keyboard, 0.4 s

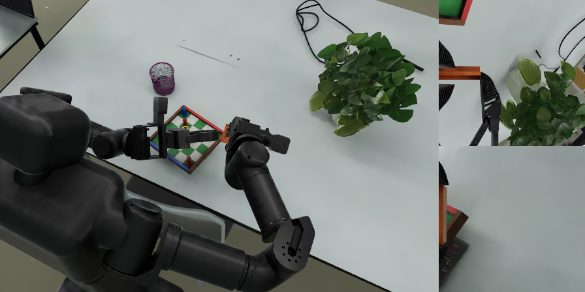R 44 1096 693, -18 83 53, -27 48 -84, 60. L -13 1072 680, 89 33 31, 46 -69 -56, 17. Camera 1236, 0 86 51, 100 0 0

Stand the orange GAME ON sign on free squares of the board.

R> x11 L> d14 f5 w6
